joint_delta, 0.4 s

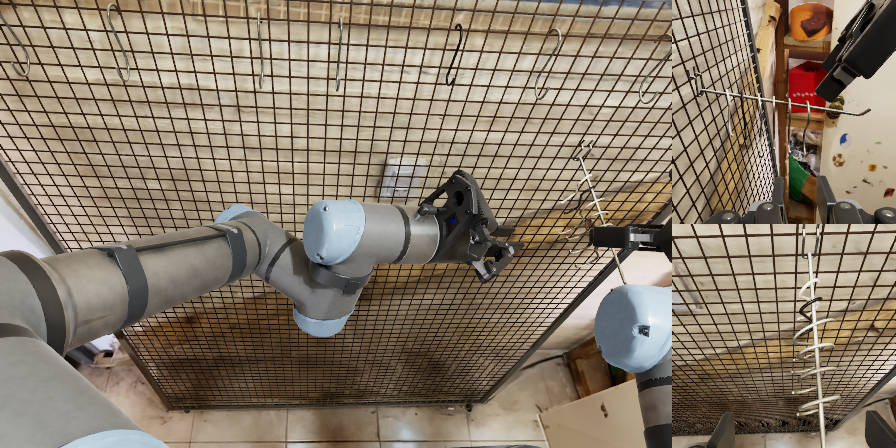R joints -102 -49 -130 -58 96 -9, 313 -477 1430, 56 -1 -83, -3 -100 -1, 87. L joints -127 -104 -117 14 52 18, 322 -319 1410, 18 -91 -36, -98 -19 -1, 26. Camera -7 -9 1943, 56 -8 -83, -5 -100 6

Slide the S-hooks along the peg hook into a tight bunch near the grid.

R445506467532526459500 L500500500500500500501
